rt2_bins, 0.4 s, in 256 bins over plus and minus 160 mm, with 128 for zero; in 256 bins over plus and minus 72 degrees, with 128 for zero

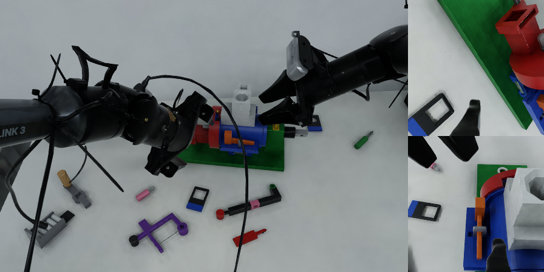R 460 -73 129, 13 81 -57, 99 -15 1, 51. L 396 62 114, 53 -28 -80, 56 -60 58, 79. Camera -12 20 547, 69 4 -72, 0 -100 -5

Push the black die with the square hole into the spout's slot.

0 128 128 128 128 128 128 121 112 130 113 157 136 84 114
